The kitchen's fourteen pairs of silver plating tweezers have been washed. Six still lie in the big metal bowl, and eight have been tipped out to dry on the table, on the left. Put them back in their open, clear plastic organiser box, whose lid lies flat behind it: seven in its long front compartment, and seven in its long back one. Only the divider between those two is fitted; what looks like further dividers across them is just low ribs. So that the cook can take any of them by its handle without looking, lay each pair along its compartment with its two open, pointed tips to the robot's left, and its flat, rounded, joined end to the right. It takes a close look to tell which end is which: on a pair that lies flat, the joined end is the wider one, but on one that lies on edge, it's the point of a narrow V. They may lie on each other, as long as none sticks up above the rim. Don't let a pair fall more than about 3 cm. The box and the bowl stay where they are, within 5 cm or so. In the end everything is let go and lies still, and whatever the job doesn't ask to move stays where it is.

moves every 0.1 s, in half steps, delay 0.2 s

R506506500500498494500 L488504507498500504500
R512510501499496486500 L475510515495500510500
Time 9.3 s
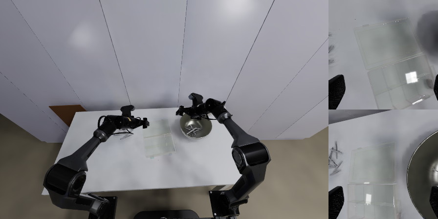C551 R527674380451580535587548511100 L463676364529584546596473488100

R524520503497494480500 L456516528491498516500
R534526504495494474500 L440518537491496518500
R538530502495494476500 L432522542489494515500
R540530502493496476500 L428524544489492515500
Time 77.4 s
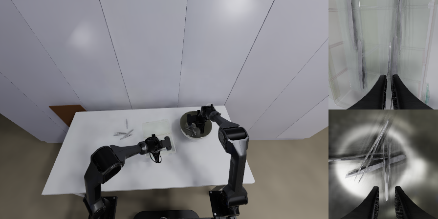C551 R553719388491598518496481598018 L483719346493594534516535408006

R502514500 L492516508
R502516500 L493518510
R502516500 L493518510
R500514500 L495518510
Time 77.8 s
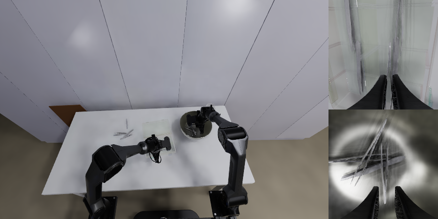C551 R553721389491598519496480598018 L483721347493594534516535408006

R500514500 L495516510
R500514500 L495518510
R500514500 L495516510
R502514500 L496510508
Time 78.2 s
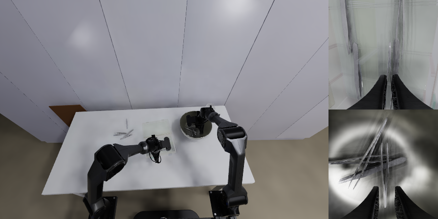C551 R553723389491598519496480598018 L483724348492594534516535408006

R500514500 L496504506
R500516500 L494504504
R500516500 L494504504
R500516500 L496504504
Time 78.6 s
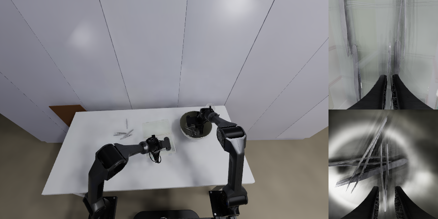C551 R553725389491598519496480598018 L483725348493594534516535408006

R500516500 L496504502
R500514502 L496504502
R500514502 L496504502
R500512502 L496504502
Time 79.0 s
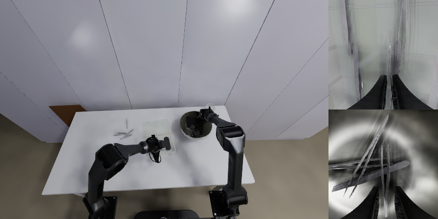C551 R553727390491598519496480598018 L483725349493594534516535408006

R500500500 L500500500
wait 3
R500502500500500500482 L500500500500500500514
R500502500500500500482 L500500500500500500507
R500500500500500500495
R500500500500500500495 L498502498
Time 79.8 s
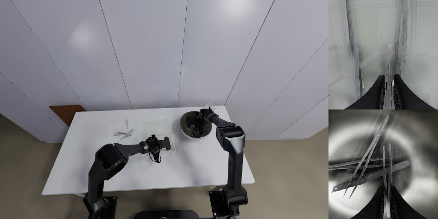C551 R553727390491598519496480598006 L483725349493594535516535408011

R500500500500500500495 L498502498
L498502498
L498502496
R500494500 L498490492
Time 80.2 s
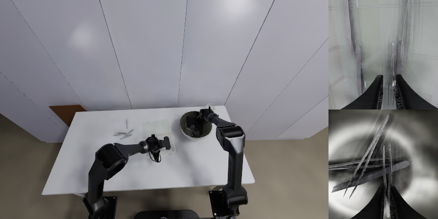C551 R553727390491598519496480598006 L483725349493593535516536408012

R500486500 L499476488
R500472500 L501454480
R500458500 L505432474
R492430498504502500495 L481428483498504502500
R486406495506506502495 L456432498496506504500
R469406486508504502495 L435450513494502504500
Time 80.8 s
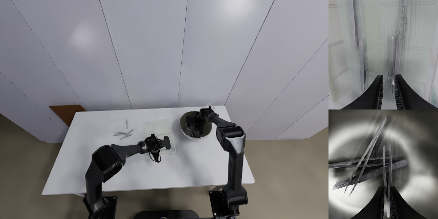C551 R553725390491598519496480598006 L482719347492593535516535408012

R455414478506502502495 L421466522492498506500
R447424471504498502495 L417476524490496507500
R463448472 L439482513492498506500
R460458468498498502495 L441484515492496504500
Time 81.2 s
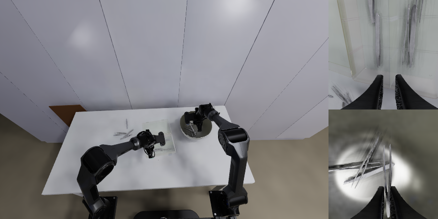C551 R547711388490597524497476597006 L472712350489594532514533407012

R450462463496496502495 L437482523492494502500
R440460459496494502495 L428482528490494501500
R452468465 L447482523494496500500
R450470467498494500495 L447484523492496500500
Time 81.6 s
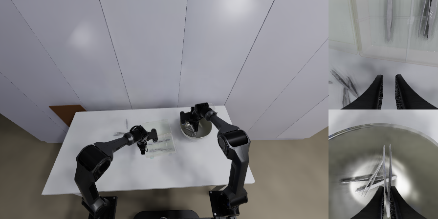C551 R539706384488597522494477597006 L460711354485595526517528405012

R444472465498494500495 L440486527492496500500
R436472463496492500495 L430488530490496499500
R447474471 L445494523492496500500
R447478471498494500496 L445496521490496497500
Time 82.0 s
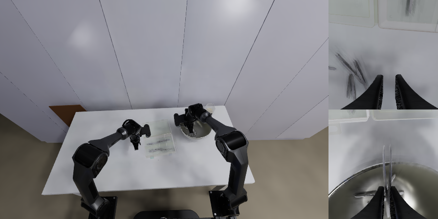C551 R529703378487597519489479597006 L450710359483596521520524405012

R442486467496494498496 L441498525490496497500
R434490462494494496496 L430498530488496495500
R448494469494494498496 L447498523492498498500
R452508469492496496496 L447500523492500496500
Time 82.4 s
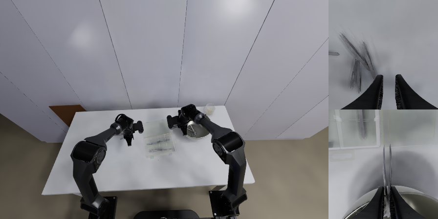C551 R519701373486597518484480597006 L439710363482597515523519405012

R448518469490496493496 L442502527492498494500
R440524465490496491496 L432502530490498493500
R452518469492496494496 L447500523492500494500
R465524476490500491496 L455502518492504494500
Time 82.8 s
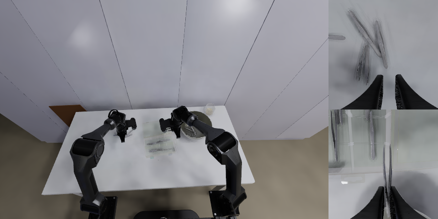C551 R509703368487598513480484597006 L428711368484598510525514404012

R473528483490502491496 L461504518492506492500
R479532487490504491496 L465506518492508492500
R483528485492504492496 L467504514492506492500
R489514489494502494496 L481500509496504494500
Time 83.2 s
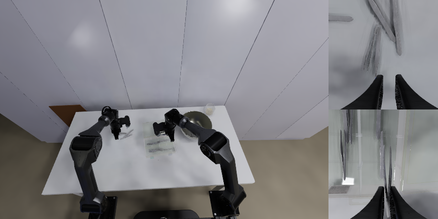C551 R502708365491599508478490597006 L419713372486599506525509404012

R494510494494504494496 L488500507496504494500
R498510498496504494496 L492502506496506494500
R500514496496506494496 L492502506496506494500
R500514496496506494496 L490502505496506494500
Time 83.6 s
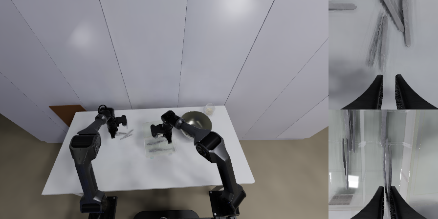C551 R499712363493600505479494597006 L414715374489599503523506403012

R498512496496504494496 L492500506496506494500
R500510498494504494496 L496502506496506494500
R502510498494504494496 L498506504494506494500
R502506496496504496496 L502502502496506496500
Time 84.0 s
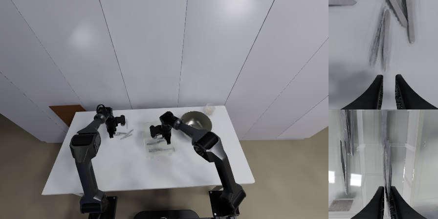C551 R499715363496600503480496598006 L412717375491600501521503402012

R504500496 L504498500
R502496498 L504494500
R502496498 L504492500
R502496498 L504492500
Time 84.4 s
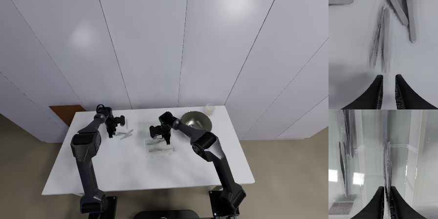C551 R499717363497600501481498598006 L411718375492600499519501402012

R502496498 L504492500
R502496498 L504492500
R502496498 L504492500
R502496498 L504492500
L502492500
L502494502
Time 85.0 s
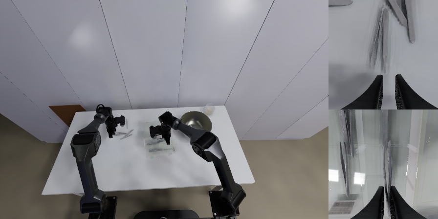C551 R499716363498600501482499598006 L412718375493600499518500402012

L502494502
L500494502
L500496502
L500494502
L500494502
L500496500
L500496500
L500496500
L500496500
L500496500
L500496502
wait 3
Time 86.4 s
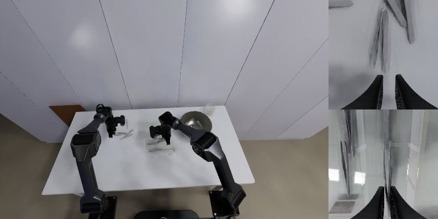C551 R499716362498600501482499598006 L412718375493600499518500402012

R502506500 L500504500500500500506
R502510500 L500510500500500500506
R502516500498500498496 L498514500
R504520500 L498520500
R504526498 L498526500
R502528500498498498496 L498528498
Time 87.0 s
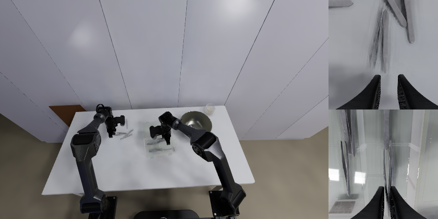C551 R499716362499600501482499598006 L412718375493600499518500402018

R504532500 L498530496
R504534498 L500530496
R504532500 L500528496
R502534500 L500528498
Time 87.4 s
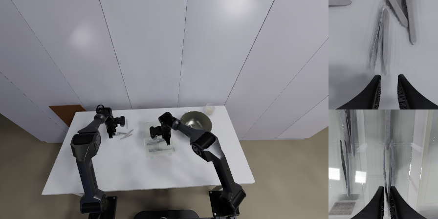C551 R499718362499600500482500598006 L411720375493600499518500402018

R504536500 L498528498
R504534500 L498528496
R504536500 L498528496
R504536500 L500528496
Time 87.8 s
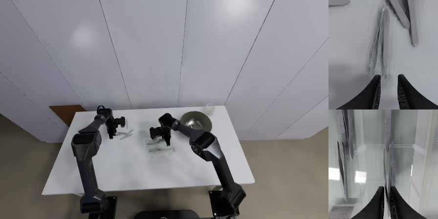C551 R499720362499600500482500598006 L411722375493600499518500402018

R504534500 L500526496
R504528500 L500526496
R504524500 L498528496
R504520498 L498528496
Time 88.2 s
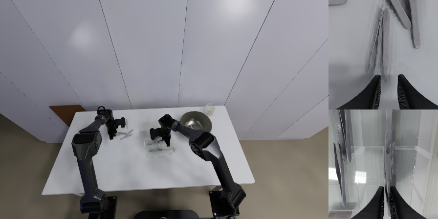C551 R499723362499600500482500598006 L411724375493600499518500402018

R506520500 L498530496
R506520500 L498528496
R504520500 L498528496
R504520500 L498528496
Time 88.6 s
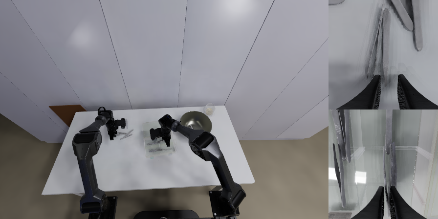C551 R499723362500600500482500598006 L411726375493600499518500402018

R504518500 L498528496
R504518500 L500524494
R504520500 L500520494
R506520500 L500518494
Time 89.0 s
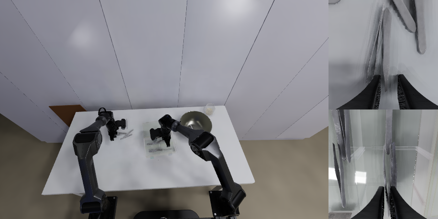C551 R499723362500600500482500598006 L411728375493600499518500402018

R506518500 L500516496
R504518500 L498516496
R504518500 L500516496
R504518500 L500516496
R504518500 L498514496
R504518500 L500514496
R504516500 L500514496
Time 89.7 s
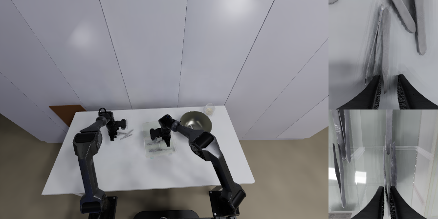C551 R499723362500600500482500598006 L411728375494600499518500402018

R504512498 L498514496
R502506500 L500514496
L500514496
L500514496
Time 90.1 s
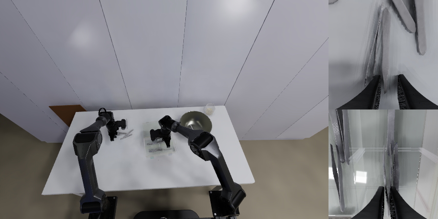C551 R499725362500600499482501598006 L411728375494600499518500402018

L498514496
L500516496
L500514496
L500514496
L500516496
L498514496
L500514496
L500514496
L500514496
L498514496
L500514496
R500498500498500498514 L500514496500500500482
R500498500498500498508 L498514496500500500482
L498514494498500500495
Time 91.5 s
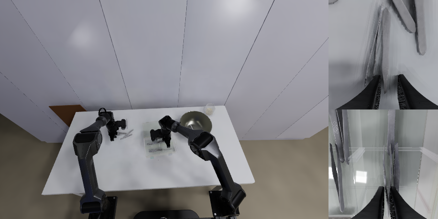C551 R500726362500600499481501598007 L411728375493600500518501402011

L500514492
L500514492
L498514492
L498514494
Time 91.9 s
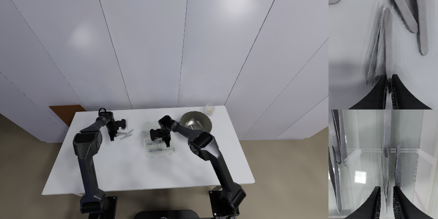C551 R499726362500600500481500598014 L411728375493600500518501402004

R500488498500500500500 L500500496
R500476500502500502500 L500486498
R500452500 L500472498
R498430502 L498460500
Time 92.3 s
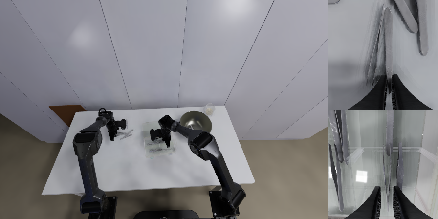C551 R500725362501600499481501598014 L411728375493600500518501402004

R504410504508504508500 L522446495508498504497
R512400507511510513500 L545436490514494509497
R529410516511516513500 L565446483516496509497
R547428521507522510500 L577462482516500509497
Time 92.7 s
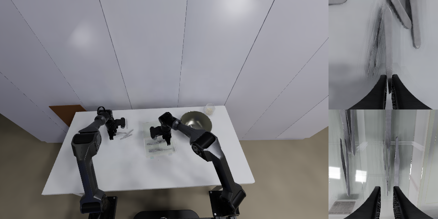C551 R500716363499600501482499598014 L412722374493600501519502402004

R557440521505526510500 L579472482516502509497
R541460512504520508500 L555482489512502507497
R545470516502522506500 L557484489512502507497
R553478521500524506500 L565484485514504505497
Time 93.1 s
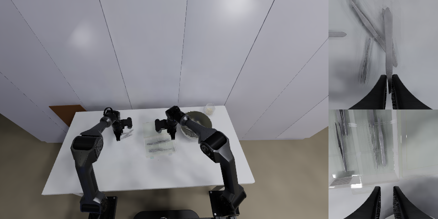C551 R508704367495600507491492599014 L425715371489599507519509402004

R567478526500530506500 L575484482516504505497
R549482519500524506500 L559488489512504503497
R549490519500524506500 L559490489512504503497
R555496521498526506500 L567490488514506501497
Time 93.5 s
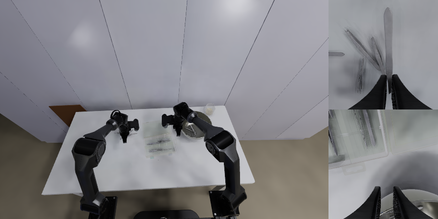C551 R517701372495599509503491600014 L436713368488598513517515403004

R565500528498530506500 L579488484516506501497
R549498521498524506500 L561492489514506501497
R545506520498524504500 L561494489514504499497
R549516521496526504500 L567496488514506499497
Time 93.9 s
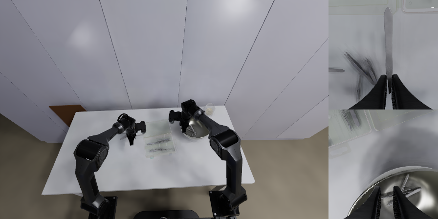C551 R528701376496600508516492598014 L447712365488597519514521403004

R557524527494530504500 L577496484516506497497
R543522520494524504500 L561496489512506497497
R533526518494520504500 L554498493512502497497
R523528515494518506500 L550502495512500497497
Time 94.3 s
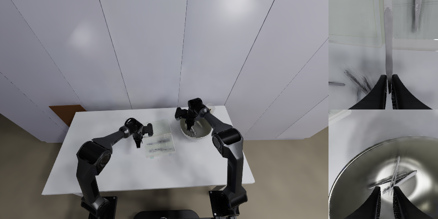C551 R538704380497600507528494596014 L458712362489596525512526404004

R519528513494518506500 L548504493512500497497
R517526513496518504500 L542506492510500497497
R508516508498512504500 L528504496506500496497
R502514506498510504500 L522508499506500498497
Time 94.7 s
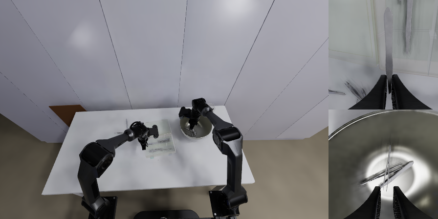C551 R543708383497600504536498593014 L465711360491595530512531406004

R500514506498508504500 L518512499506500498497
R498516506498510504500 L520514499
R498516506498510504500 L520516499504498498497
R498514504498510504500 L518516499
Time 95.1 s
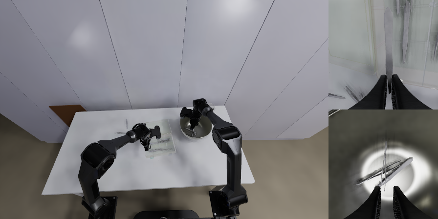C551 R545711384498600502539499592014 L469712360493594533514534407004

R496514504498508504500 L514518501
R494514504498508506500 L510520501502498500497
R494510504500506506500 L508516500
R492504504500506504500 L506510500
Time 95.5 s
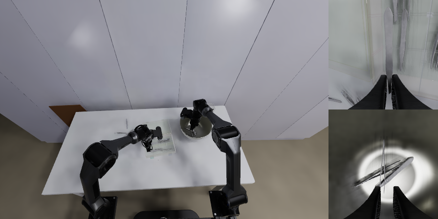C551 R546714384498600500541501591014 L471714359493594533516534407004

R492500504 L506508500
R492500502 L504506500
R492500502 L504506502
R492500502 L504506502
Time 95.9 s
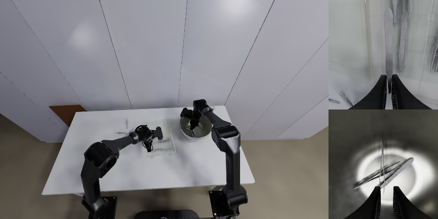C551 R546715384497600499542502591014 L471715359493594533517534408004

R492500502 L504506500
R492500502 L504506500
R492500500 L504506502
R492500500 L504506500
R494500500 L504506500
R494500500 L504506502
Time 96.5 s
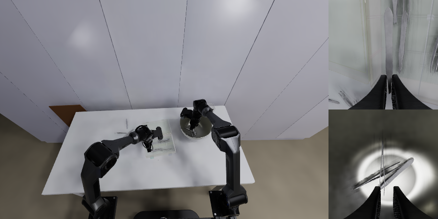C551 R546715384497600499543502590014 L471715359492594533517534408004

R494500500 L504506502
R496500500 L504506500
R494500500 L504506502
R494500500 L504506502
R494500500 L504506502
R494498500 L504506502
R496500500 L504506502
R496500500 L504504500
R496500500 L502502500
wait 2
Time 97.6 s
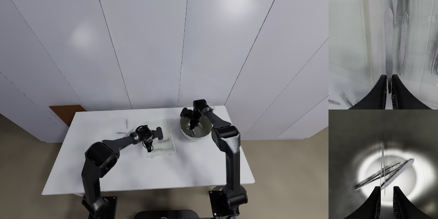C551 R545715384497600499544502590014 L472715360493594534516535408004

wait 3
R498506498498500500508 L500506500
R498512500496500500508 L502512504
R498516500492500498500 L502516506
R496516500494500498500 L502516506
R496516498494502500500 L502514506
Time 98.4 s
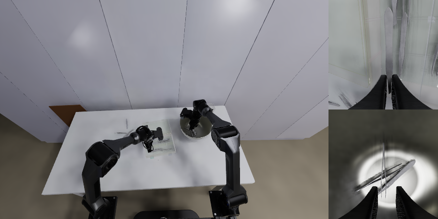C551 R545716384496600498544503590020 L472716360492594534516535408004

R496514498 L500514508
R496514498496500500500 L500514508
R498512498 L500516508
R498512500496498498500 L498514508500496500497
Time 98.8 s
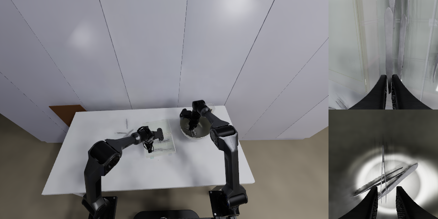C551 R545719384496600496545505589020 L472719360492594534516535407004

R498510500 L497514510
R498510500 L495514512
R500510498 L497512514
R500510498 L499512514
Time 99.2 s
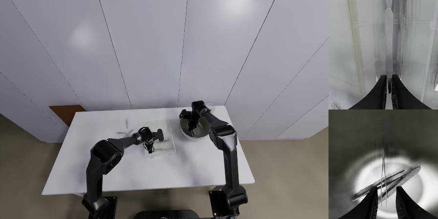C551 R544721384497600494545506589020 L472723360492594533516534407004

R498512500 L499510516
R498514500 L499510516
R500516498 L497508512
R500518498 L497502512
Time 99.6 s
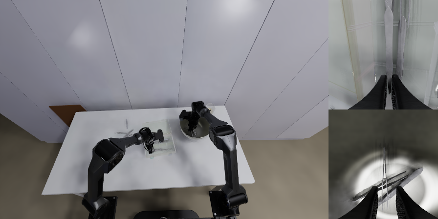C551 R544722384497600493545507589020 L472725361492594533516534407004

R500518498 L497500510
R500518498 L498500508
R500518498 L498500508
R500516498 L496500508
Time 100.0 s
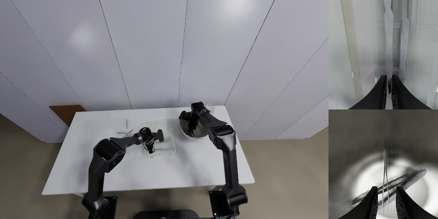C551 R544724384497600493545507589020 L472726362492594534516534407004

R500516498 L496500506
R500514500 L496500506
R500512500 L498500506
R500510498 L498500506
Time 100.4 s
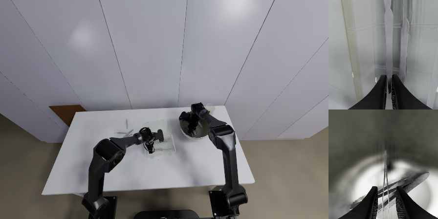C551 R544726383497600493545507589020 L472726362492594534516534407004

R500510500 L496500506
R500510498 L496500506
R500510498 L496500506
R500510498 L498500506
R500510498 L496500506
R500510498 L496500506
R500510498 L498500506
R500500500 L500500500
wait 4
R500500500500500500480 L498500502500500500514
